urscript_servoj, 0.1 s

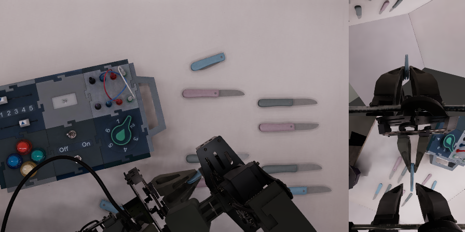R joints 32 -14 32 -2 68 -87, 245 -146 229, 7 4 -100, 86 50 8, 29. L joints -59 25 52 0 -77 18, 240 -110 186, 51 -86 -1, 82 48 30, 8. Camera 301 -4 844, 8 -11 -99, -4 -99 11
servoj([0.5559, -0.2462, 0.5560, -0.0351, 1.1927, -1.5133]) # right
rq_move(149) # right
servoj([-1.0356, 0.4397, 0.9054, 0.0053, -1.3478, 0.3200]) # left
rq_move(224) # left

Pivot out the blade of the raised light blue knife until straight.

servoj([0.5560, -0.2338, 0.5296, -0.0325, 1.1958, -1.5140]) # right
rq_move(236) # right
servoj([-1.0414, 0.4329, 0.8978, 0.0101, -1.3454, -0.0109]) # left
rq_move(255) # left
